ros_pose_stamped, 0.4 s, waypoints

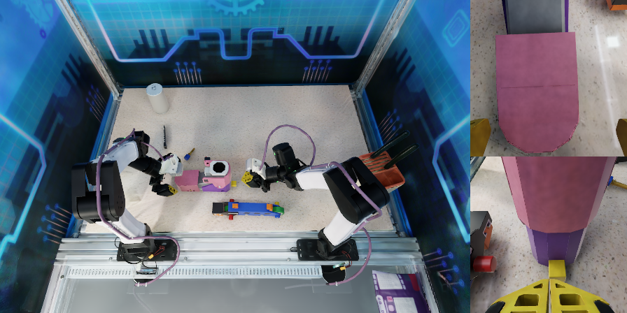R 238 -30 68, 4 89 -45, 100 -4 0, 0. L 243 220 67, -5 -62 -78, -100 7 1, 92. Camera -164 -8 951, 49 1 -87, 0 -100 -2
right_pose: {position: {x: 0.2378, y: -0.0295, z: 0.0676}, orientation: {x: -0.615, y: -0.589, z: -0.378, w: 0.364}}
right_gripper: {position: 0.0000}
left_pose: {position: {x: 0.2427, y: 0.2197, z: 0.0670}, orientation: {x: 0.647, y: -0.688, z: 0.220, w: 0.245}}
left_gripper: {position: 0.0921}

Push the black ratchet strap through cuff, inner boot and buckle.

left_pose: {position: {x: 0.2483, y: 0.2234, z: 0.0784}, orientation: {x: 0.647, y: -0.690, z: 0.230, w: 0.228}}
left_gripper: {position: 0.0928}
